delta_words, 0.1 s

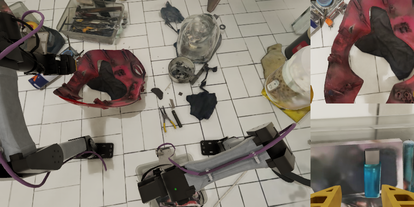R 50 671 -60, -3 100 -2, 98 3 19, 34. L -340 466 307, 0 88 48, 100 -1 2, 93. Camera 769, 1 94 34, 100 -1 0

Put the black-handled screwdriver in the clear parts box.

R right 22 up 35 away 75 tipaway 3 ccw 3 open 1 L right 0
